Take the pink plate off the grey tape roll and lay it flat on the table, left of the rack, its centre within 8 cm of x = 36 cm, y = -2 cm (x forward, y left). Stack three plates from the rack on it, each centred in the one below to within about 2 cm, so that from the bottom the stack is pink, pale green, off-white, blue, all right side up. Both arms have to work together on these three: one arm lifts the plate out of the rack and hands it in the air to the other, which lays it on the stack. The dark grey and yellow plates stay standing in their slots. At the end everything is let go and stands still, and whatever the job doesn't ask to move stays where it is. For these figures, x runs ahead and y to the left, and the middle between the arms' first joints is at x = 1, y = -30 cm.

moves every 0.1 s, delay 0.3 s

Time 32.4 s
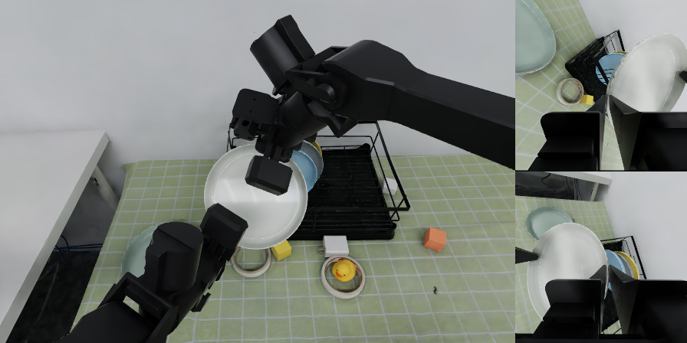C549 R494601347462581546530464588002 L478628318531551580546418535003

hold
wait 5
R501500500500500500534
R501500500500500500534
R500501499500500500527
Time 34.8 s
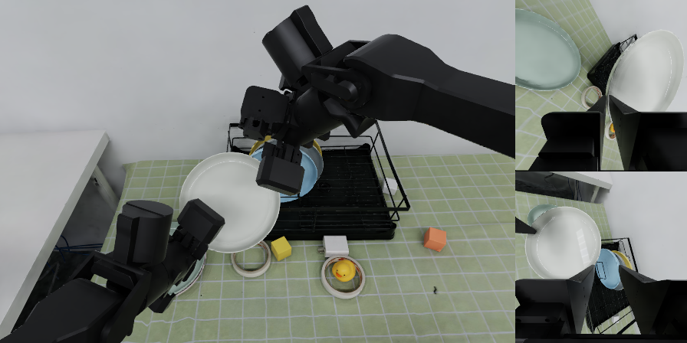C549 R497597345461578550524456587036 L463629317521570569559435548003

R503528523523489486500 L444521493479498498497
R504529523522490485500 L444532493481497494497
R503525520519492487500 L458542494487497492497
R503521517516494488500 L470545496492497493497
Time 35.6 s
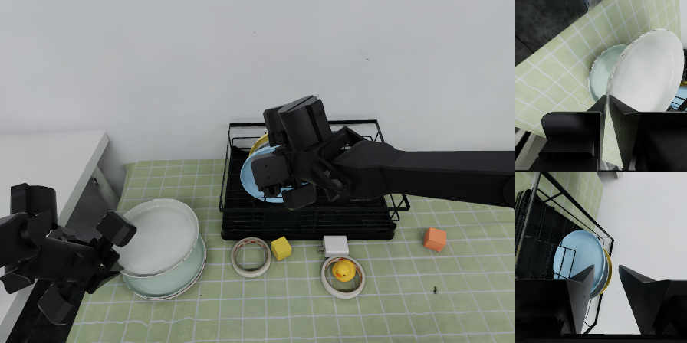C549 R500618362465554576479416550036 L424647311521593530557463574003

L500507500
L500503500
hold
hold
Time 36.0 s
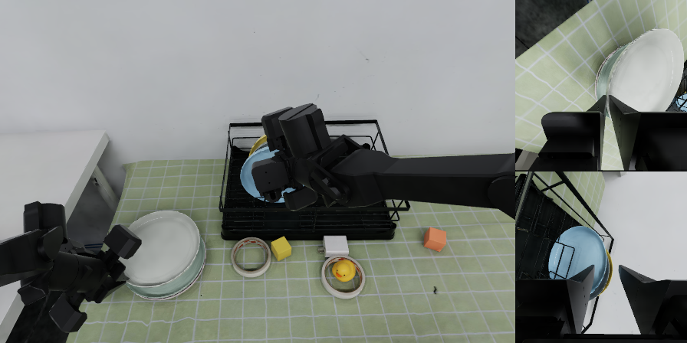C549 R500619363465552578476415547036 L423656311522593530557463573003

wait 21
R498503504 L500503499
R497505508 L500504500500502500497
R494510515501501499500 L500508499501504500497
R491513520 L500510499502505501497
R490512519 L501510499502505501497
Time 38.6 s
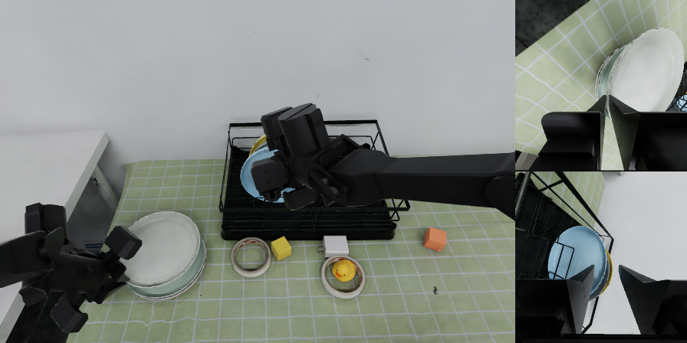C549 R500620364465552578476415547036 L423657311522593530557463573003

R493510516501501500500 L500508500501504500497
R495507511 L500505500
R497506507 L500503500
R498502503 L500502500
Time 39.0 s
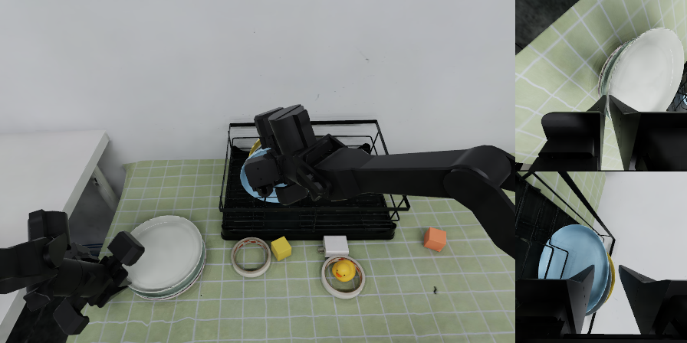C549 R497625371467552579476414546036 L423661311523592530562462569003

hold
hold
hold
hold
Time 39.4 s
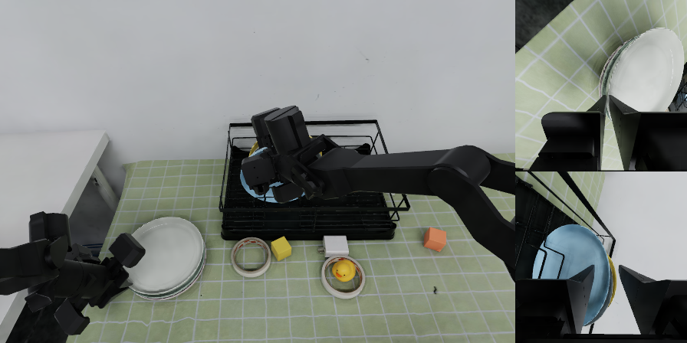C549 R495626373467551579477414546036 L423662311524592530563462568003

R500500500501500500463 L500498499500500500514
R501500500501500500463 L499497499500501500514
R501500500500500500479 L498493497500500500513
L497490496
L498484494
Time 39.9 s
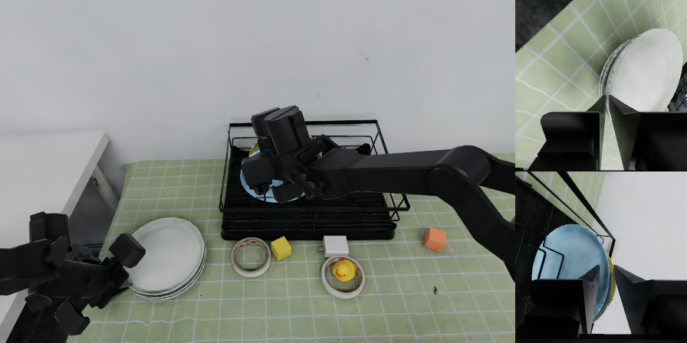C549 R495626373467550580477414545012 L423662311524592530563462568012

L498481494500500501500
R500493500502500500497 L507478494502500504500
R500485501504500500497 L516476495504500506500
R500468502507500500497 L526477496507500507500
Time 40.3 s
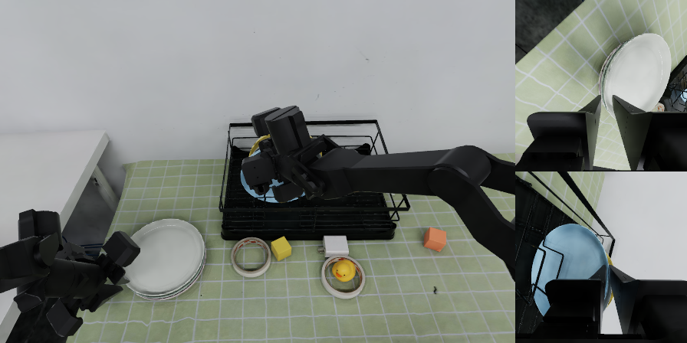C549 R495626373467551580476414545002 L422657309524592530562461568016

R499452503510500500497 L531479498508500507500
R500443504507500500497 L534480499510500506500
R500442503503500500497 L534480499511499504500
R500446502 L534480499512499502500
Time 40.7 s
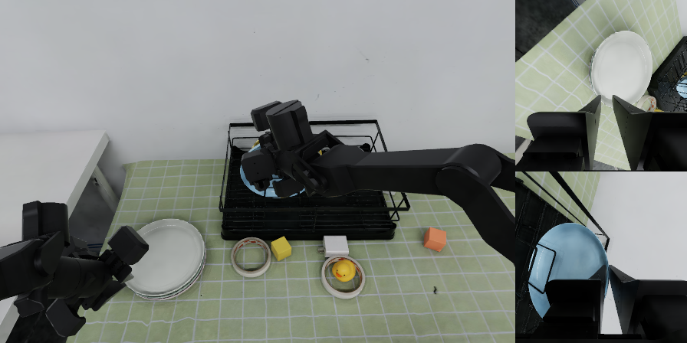C549 R495619374467546582476412540002 L430647308517591537566462565016

R500453502 L534480499513499500500
R500473494495501505497 L534479499514499498500
R500489486489501509497 L534479499514499496500
R499502478482504513497 L535480498514499493500
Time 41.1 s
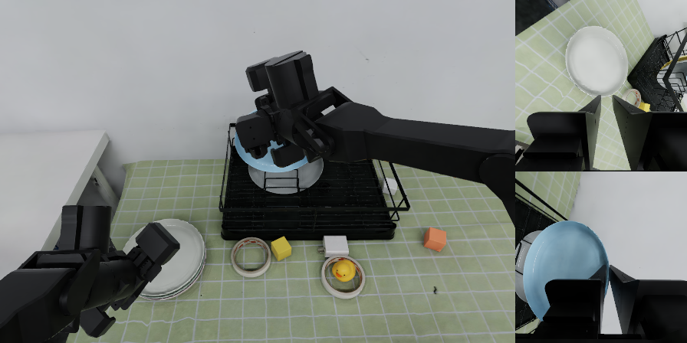C549 R495598375467542584475410536002 L444639308512585551568456558016

R498508472478505515497 L535480499514499491500
R499509470476507515497 L534480499513499488500
R499510470475508515497 L534479499513498486500
R499509469474510514497 L529482499511498487500
